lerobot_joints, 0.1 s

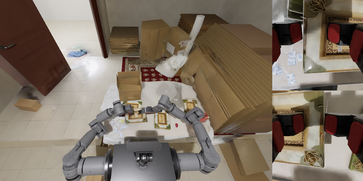R joints -16 83 33 -85 52 98 59, 531 -95 111, 38 17 -91, 8 -98 -15, 23. L joints -144 -100 147 -91 -33 110 -76, 517 108 102, 27 -15 -95, 3 -99 16, 33. Camera -81 49 1256, 64 -4 -77, -4 -100 2
{"right_j1.pos": -15.7, "right_j2.pos": 82.7, "right_j3.pos": 32.8, "right_j4.pos": -84.5, "right_j5.pos": 52.4, "right_j6.pos": 98.4, "right_j7.pos": 58.7, "right_grip.pos": 22, "left_j1.pos": -143.6, "left_j2.pos": -100.1, "left_j3.pos": 146.8, "left_j4.pos": -90.9, "left_j5.pos": -32.8, "left_j6.pos": 110.1, "left_j7.pos": -76.3, "left_grip.pos": 31}

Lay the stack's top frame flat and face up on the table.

{"right_j1.pos": -15.9, "right_j2.pos": 82.3, "right_j3.pos": 32.5, "right_j4.pos": -87.4, "right_j5.pos": 52.9, "right_j6.pos": 100.2, "right_j7.pos": 61.6, "right_grip.pos": 13, "left_j1.pos": -142.7, "left_j2.pos": -100.4, "left_j3.pos": 147.8, "left_j4.pos": -92.8, "left_j5.pos": -32.7, "left_j6.pos": 111.0, "left_j7.pos": -77.2, "left_grip.pos": 21}
